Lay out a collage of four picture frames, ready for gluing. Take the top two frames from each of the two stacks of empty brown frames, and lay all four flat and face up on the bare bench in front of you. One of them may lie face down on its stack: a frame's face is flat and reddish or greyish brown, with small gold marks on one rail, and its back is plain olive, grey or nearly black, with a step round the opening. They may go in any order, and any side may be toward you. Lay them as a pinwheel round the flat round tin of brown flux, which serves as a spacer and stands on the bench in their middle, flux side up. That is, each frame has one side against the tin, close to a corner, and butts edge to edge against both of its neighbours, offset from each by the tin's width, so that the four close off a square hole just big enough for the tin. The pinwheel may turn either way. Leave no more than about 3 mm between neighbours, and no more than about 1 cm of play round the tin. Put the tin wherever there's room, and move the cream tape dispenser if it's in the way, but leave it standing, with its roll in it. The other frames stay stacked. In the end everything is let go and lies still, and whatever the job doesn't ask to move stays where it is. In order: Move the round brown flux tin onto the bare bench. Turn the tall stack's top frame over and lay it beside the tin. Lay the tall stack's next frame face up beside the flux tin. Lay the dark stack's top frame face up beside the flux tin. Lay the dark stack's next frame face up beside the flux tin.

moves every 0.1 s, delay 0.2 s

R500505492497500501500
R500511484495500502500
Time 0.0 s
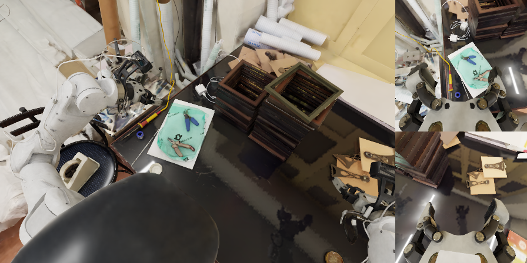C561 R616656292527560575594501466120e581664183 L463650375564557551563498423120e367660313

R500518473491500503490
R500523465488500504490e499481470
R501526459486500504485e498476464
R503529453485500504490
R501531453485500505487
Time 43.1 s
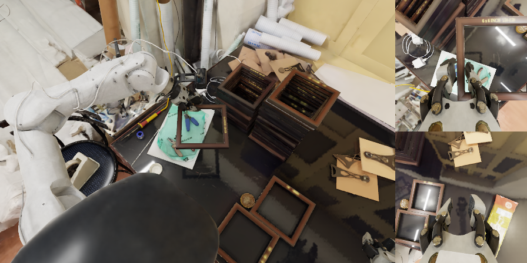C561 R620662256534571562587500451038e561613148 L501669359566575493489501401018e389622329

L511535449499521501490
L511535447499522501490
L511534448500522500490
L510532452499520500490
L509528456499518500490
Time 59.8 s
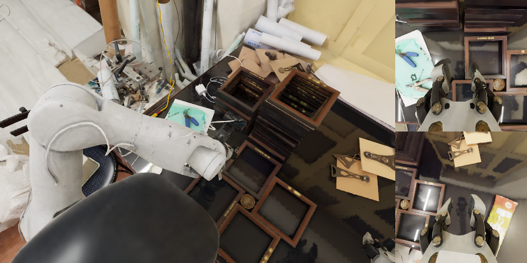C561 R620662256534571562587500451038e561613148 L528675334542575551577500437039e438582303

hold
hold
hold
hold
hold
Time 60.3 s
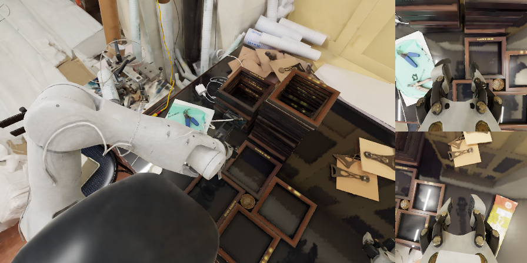C561 R620662256534571562587500451038e561613148 L528675334542575551577500437039e437582302

hold
hold
hold
hold
hold
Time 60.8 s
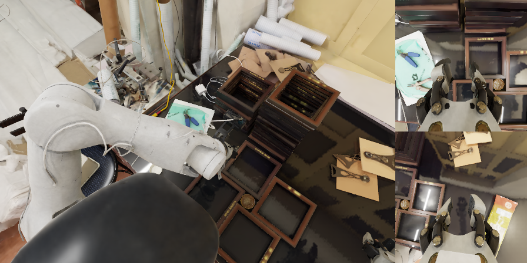C561 R620662256534571562587500451038e561613148 L528675334542575551577500437039e437582302

hold
hold
hold
hold
hold
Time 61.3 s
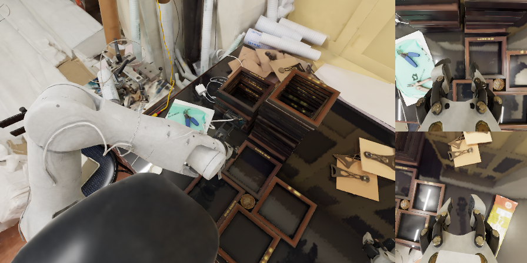C561 R620662256534571562587500451038e561613148 L528675334542575551577500437039e437582302

done
